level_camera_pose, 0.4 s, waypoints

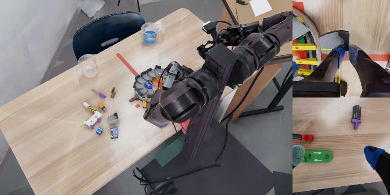R 284 933 853, -21 86 47, 83 -10 55, 93. L 143 1039 675, 15 98 10, 61 -1 -79, 6. Camera 1105, 0 85 53, 100 0 0
R571733463479586547583490555093 L536760419515598510561499421006

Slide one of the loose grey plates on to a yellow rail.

R571733463479586547583490555092 L535759421515598512561500421000
